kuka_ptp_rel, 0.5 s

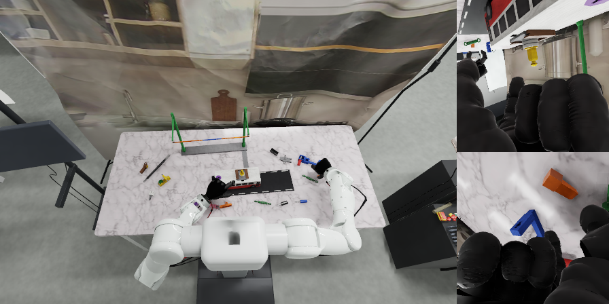R joints -85 -40 86 -66 -89 -33 -7, 469 -512 55, -1 2 -100, -100 -9 1, 40, tips -7 -135 202, -12 -174 192, -12 -132 120, 20 -127 119, 24 -145 107. L joints 108 -63 -69 -106 88 -18 27, 347 10 145, 12 -79 -60, 83 -25 50, 46, tips -26 129 213, -15 180 199, -15 134 118, 3 130 110, 11 131 104. Camera -185 2 1382, 52 1 -85, -2 -100 -2

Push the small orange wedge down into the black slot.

R: PTP_REL {A1 0.90, A2 0.22, A3 -0.96, A4 1.37, A5 -1.01, A6 0.03, A7 -0.96}
R: GRIP(41.8)
L: GRIP(48.5)
